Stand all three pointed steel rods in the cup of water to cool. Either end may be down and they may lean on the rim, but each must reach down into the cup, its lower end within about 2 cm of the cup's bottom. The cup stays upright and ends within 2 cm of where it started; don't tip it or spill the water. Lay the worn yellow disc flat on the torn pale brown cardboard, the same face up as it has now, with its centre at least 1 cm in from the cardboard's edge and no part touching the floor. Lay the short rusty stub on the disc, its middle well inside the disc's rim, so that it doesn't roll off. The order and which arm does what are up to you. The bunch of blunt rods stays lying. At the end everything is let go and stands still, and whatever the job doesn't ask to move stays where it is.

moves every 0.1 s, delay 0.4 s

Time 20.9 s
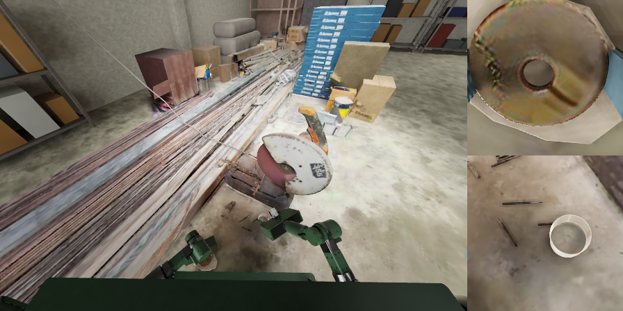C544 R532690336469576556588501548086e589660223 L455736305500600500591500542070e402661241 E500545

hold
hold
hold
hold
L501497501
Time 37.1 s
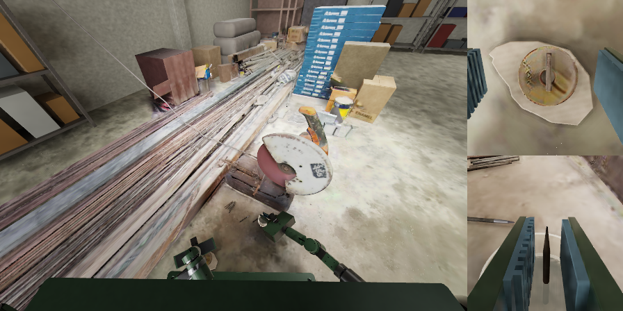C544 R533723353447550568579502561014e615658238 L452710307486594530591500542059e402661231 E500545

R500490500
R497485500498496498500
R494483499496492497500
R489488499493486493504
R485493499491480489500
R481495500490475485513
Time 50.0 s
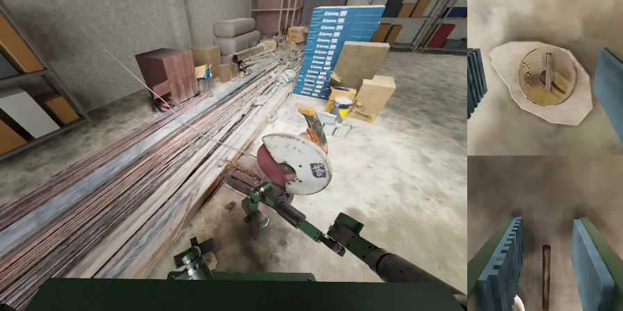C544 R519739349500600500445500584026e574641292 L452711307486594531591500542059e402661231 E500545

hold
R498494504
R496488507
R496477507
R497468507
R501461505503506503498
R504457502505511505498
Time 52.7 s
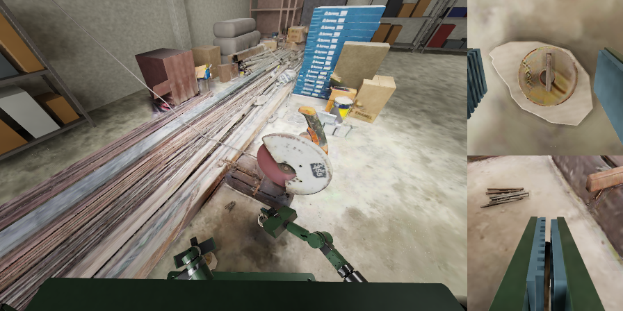C544 R531705352447550568579501561003e611659230 L452711307486594531591500542059e402661231 E500545

R500510500
R500517500
R500522500
R500524500
R500524500
R501517501
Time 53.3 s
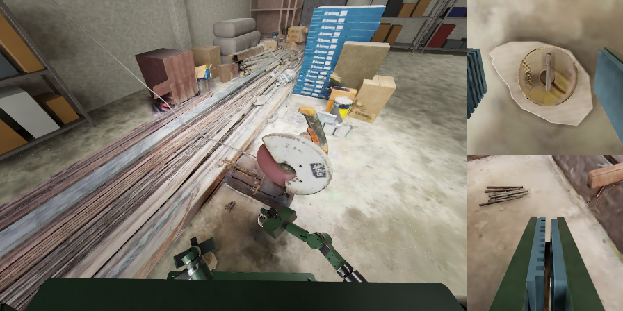C544 R531708352447550568579501561003e612659231 L452711307486594531591500542059e402661231 E500545

R501512501
R500506501500500500514
R500501500500500500510
hold
hold
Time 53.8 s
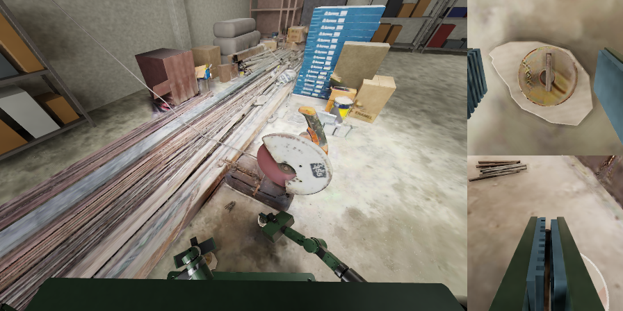C544 R530719352447550568579501561003e616658237 L452711307486594531591500542059e402661231 E500545

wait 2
R500494500
R500489500
R502481498498500499506
R504475495497500497506
R507474490495500496519
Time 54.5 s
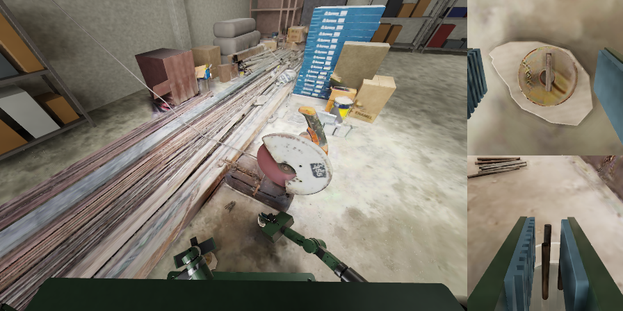C544 R531720352447550569579501561014e616658237 L452711307486594531591500542059e402661231 E500545

R510474487493500495517
R511480486493500494520
R511487486493500494516
R508494490494500495512
R506499494496500497508
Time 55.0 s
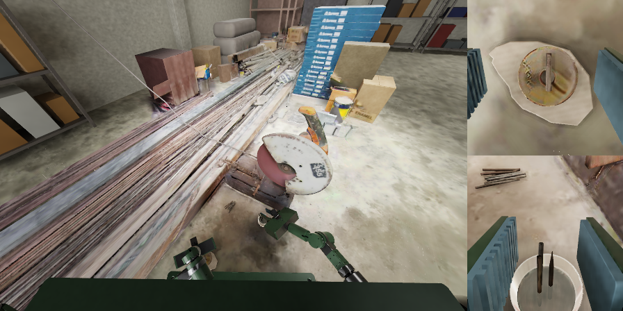C544 R534708350449556565579501561034e610659229 L452711307486594531591500542059e402661231 E500545

R502500496
hold
hold
hold
hold
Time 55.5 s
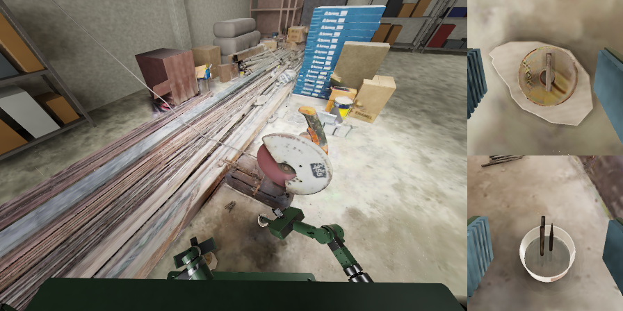C544 R538703344454567559579501561060e607659226 L452711307486594531591500542059e402661231 E500545

hold
hold
hold
hold
hold
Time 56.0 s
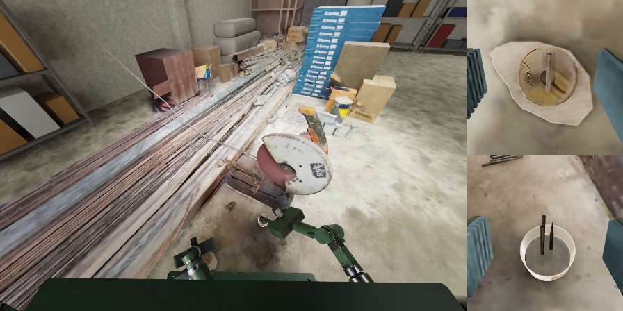C544 R538703344454567558579501561060e607659226 L452711307486594531591500542059e402661231 E500545

hold
hold
hold
hold
hold
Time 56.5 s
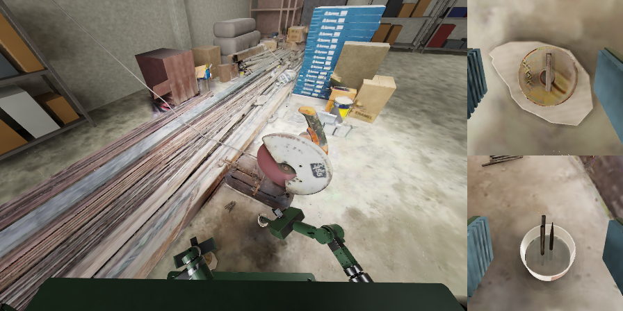C544 R538703344454567558579501561060e607659226 L452711307486594531591500542059e402661231 E500545

done
